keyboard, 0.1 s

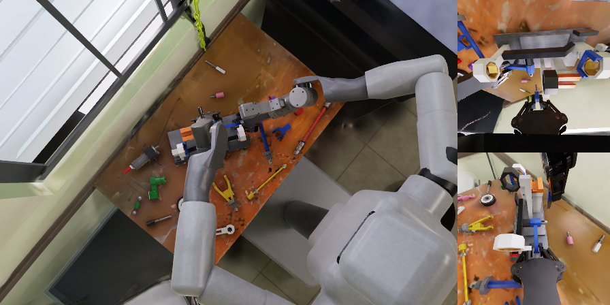R 39 1273 176, -75 63 -22, -28 0 96, 18. L -56 1189 191, -4 94 35, -96 6 -26, 10. Camera 1330, 1 100 7, 100 -1 0

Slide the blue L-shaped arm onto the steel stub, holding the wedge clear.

R> d8 r9 w4 x1 L> x10
